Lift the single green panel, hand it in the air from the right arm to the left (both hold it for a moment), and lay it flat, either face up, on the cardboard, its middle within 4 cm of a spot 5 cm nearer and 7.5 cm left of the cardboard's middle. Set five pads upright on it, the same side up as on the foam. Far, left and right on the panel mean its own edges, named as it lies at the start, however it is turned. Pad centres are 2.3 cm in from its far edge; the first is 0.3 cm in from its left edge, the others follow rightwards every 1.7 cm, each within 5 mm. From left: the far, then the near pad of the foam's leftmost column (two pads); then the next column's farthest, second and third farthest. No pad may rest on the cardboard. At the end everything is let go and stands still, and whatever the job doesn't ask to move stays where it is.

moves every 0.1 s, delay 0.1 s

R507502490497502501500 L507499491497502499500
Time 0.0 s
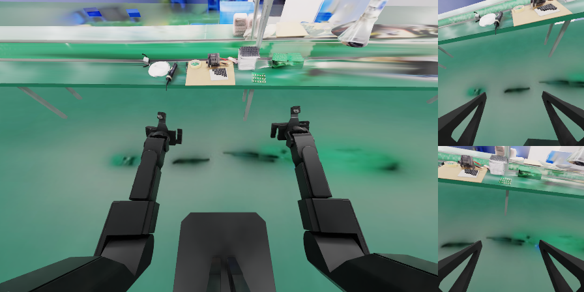C560 R573628353510551585599487497099e577608234 L438634350491556582599516500099e432608233

R515504482494503502500 L511496482495503499500
R524507467491505504500 L519491468493506498500
R532509458487507504500 L526491458489508496500
R537507455487508503500 L528488456489508496500
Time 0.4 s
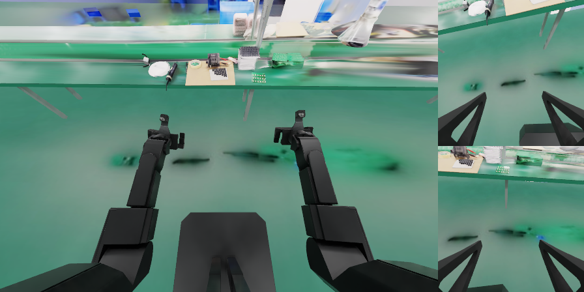C560 R578631343510562578599493493099e578608229 L444634341498567574599512492099e432608229

R536504456488508504500 L529485458491509496500
R535505455487508504500 L529485459491509497500
R536506455487509503500 L528487459490508497500
R534505458488508504500 L522489470494506497500
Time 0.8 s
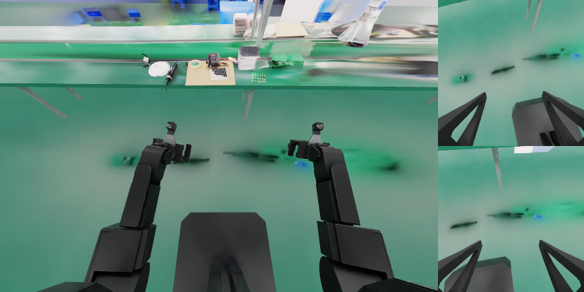C560 R590636324512578561599498484099e582606217 L456631323510580560598504479099e432608220

R532505459488507504500 L515490480497504498500
R528503469491506501500 L509496488498502498500
R520502478494504501500 L505497496
R509500490497502501500 L503499498
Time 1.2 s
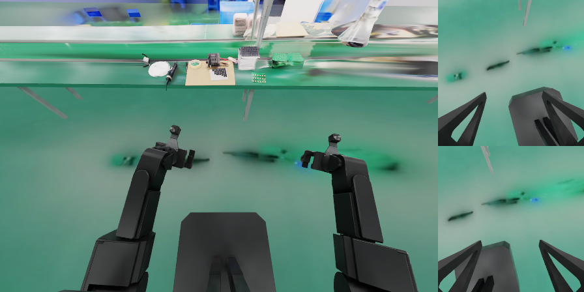C560 R599639310511588547597501475099e586604209 L460629317514583555596501474099e432608216

R508499496 L503500498
R505498499 L503499498
R505498499 L503500498
R505498499 L503500498
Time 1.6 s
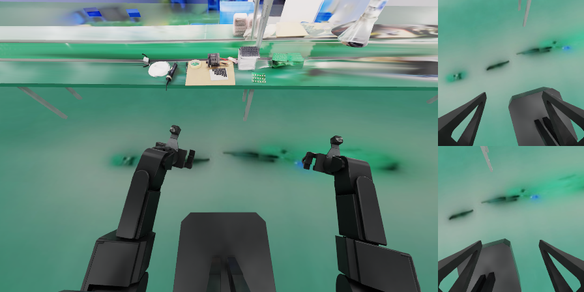C560 R600639308511588545597502474099e586604208 L460629316514582555596501474099e432608216

R505498499 L502500498
R504499499
R503499499
hold
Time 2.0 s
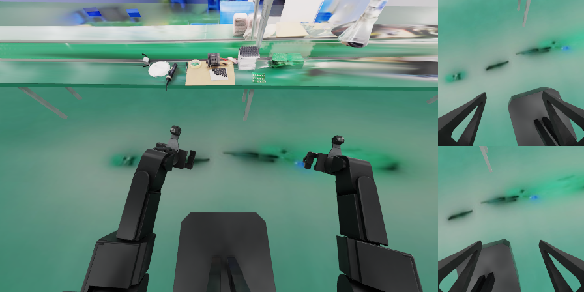C560 R601638308511588546597501474099e587604209 L461629316515582555596500473099e432608216

hold
B505501500
B510502500
B514503500
B518504500
B519504500
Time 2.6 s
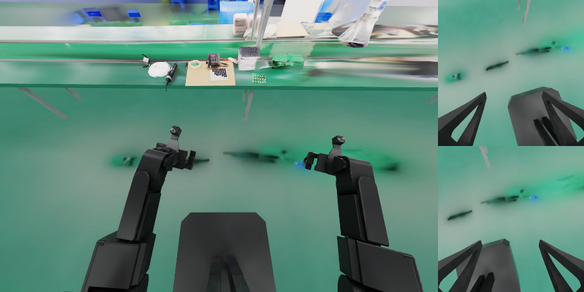C560 R602641307511588545597501474099e588606207 L461631314514582555597500474099e434610213

B520505500
B520505500
B520505500
B520505500
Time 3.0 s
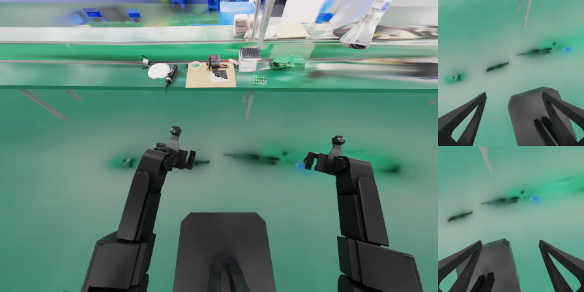C560 R604637311511588545597501475099e591602212 L464627318514582555597500474099e436606217

B520505500
B520505500
B520505500
B520505500
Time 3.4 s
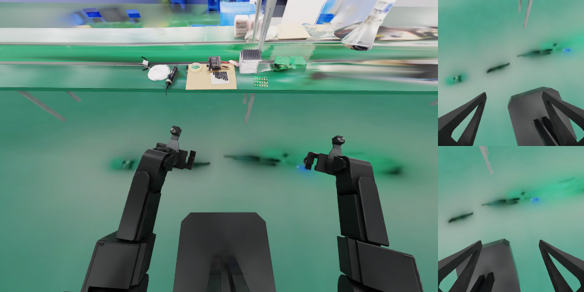C560 R602638309511588545597501474099e588603209 L462628315515582555597500474099e434607215

B520505500
B520505500
B520505500
B520505500
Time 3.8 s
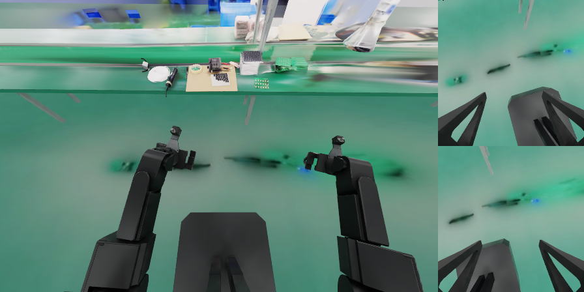C560 R601637307511588545597501474099e587602207 L461628314515582555597500474099e433607213

B520505500
B520505500
B520505500
B520504500
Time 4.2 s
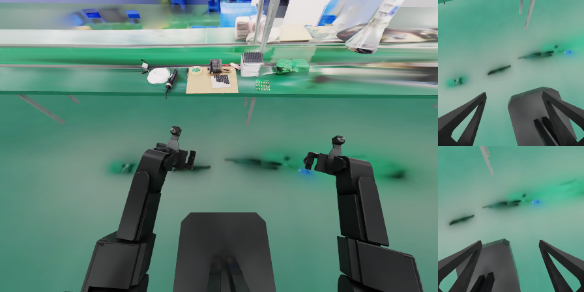C560 R603639308511588545597501474099e589604209 L462630315515582555597500474099e434609215

B520504500
B520505500
B520505500
B520505500
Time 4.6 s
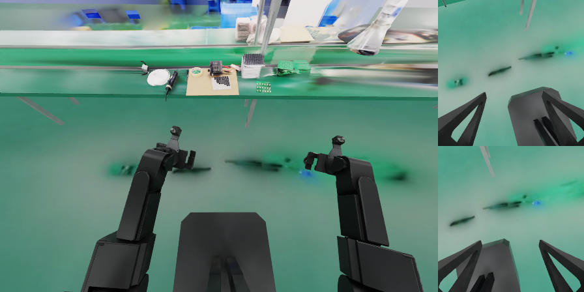C560 R605635310511588545597501474099e590601210 L464626317515582555597500474099e436605216

B520505500
B520505500
B520505500
B520505500
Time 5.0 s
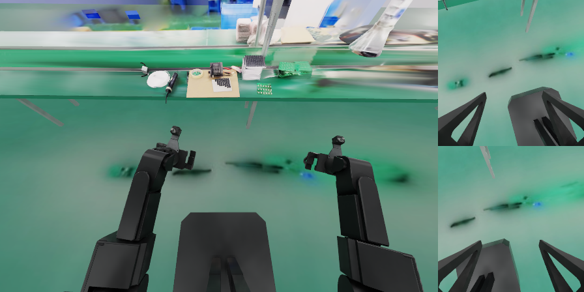C560 R603636309512588545597501474099e589601209 L463627316515582555596500474099e434606216

B520505500
B520505500
B520505500
B520505500
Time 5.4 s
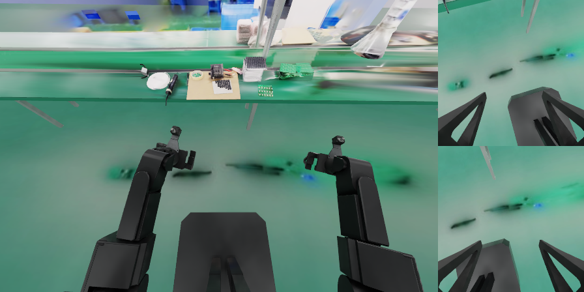C560 R601636307511588545597501474099e587601207 L461626313514582555597500474099e433605213

B520505500
B520505500
B520505500
B520505500
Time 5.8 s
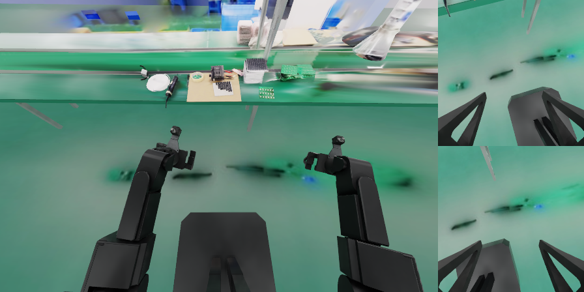C560 R600637310511588545597501475099e586602210 L459627316514582555597500475099e432606216

B520505500
B520505500
B520505500
B519505500
